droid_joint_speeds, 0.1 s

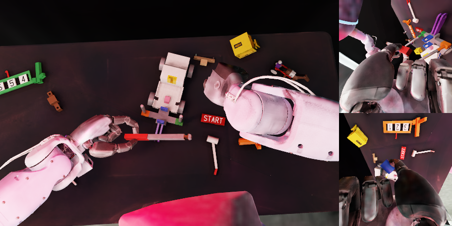R joints 106 -52 -18 117 -115 41 -15, 436 -148 205, 26 -39 -88, -85 -53 -1, 24, tips -51 -72 198, -47 -105 199, -28 -75 101, -8 -76 93, 11 -84 84. L joints 62 -69 0 107 -61 -6 18, 347 100 172, -25 -87 -43, 96 -16 -22, 10, tips -44 86 191, -43 104 190, -28 79 97, -7 80 91, 12 87 82. Camera 240 24 946, 20 -2 -98, -11 -99 0

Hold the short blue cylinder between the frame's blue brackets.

[0.06, 0.11, 0.02, -0.02, 0.00, -0.01, 0.05, 1.00, 0.000, 0.000, 0.000, 0.000, 0.000, 0.000, 0.000, 0.000, 0.000, 0.000, 0.000, 0.000, 0.000, 0.000, 0.000, -0.06, -0.02, -0.02, 0.03, 0.09, -0.04, -0.01, 1.00, 0.000, 0.000, 0.000, 0.000, 0.000, 0.000, 0.000, 0.000, 0.000, 0.000, 0.000, 0.000, 0.000, 0.000, 0.000]
